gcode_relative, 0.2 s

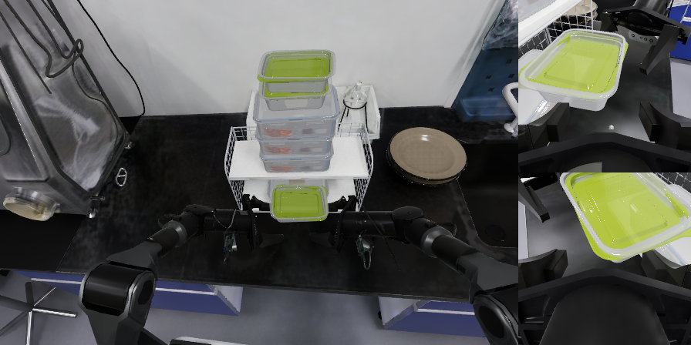R 352 -31 131, 25 82 -52, 94 -34 -7, 85. L 342 95 136, 26 -84 -48, -95 -31 3, 85. Camera 3 5 813, 59 18 -79, 12 -98 -13

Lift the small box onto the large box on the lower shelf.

T1 G91 G1 X14.5 Y1.6 Z-2.2 A0.3 B-0.1 C-1.5 S85.8
T2 G91 G1 X14.7 Y-2.5 Z-2.6 A0.0 B0.0 C1.8 S85.1
